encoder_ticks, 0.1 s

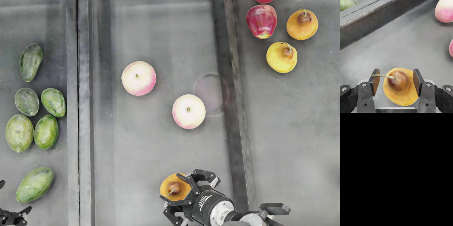R joints 12 7 29 61 19 -13 2, 287 58 83, 43 60 -68, 81 -59 -1, 57. L joints -9 52 -23 -58 -54 -21 28, 262 399 110, 49 -42 -76, 65 76 0, 80. Camera 110 63 1274, 28 0 -96, 1 -100 0
2189,2123,2373,2739,2259,1898,2065,57,1942,2637,1784,1389,1434,1809,2368,80

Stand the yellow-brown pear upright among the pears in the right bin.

2191,2121,2373,2738,2260,1899,2064,15,1942,2637,1784,1389,1434,1809,2368,80
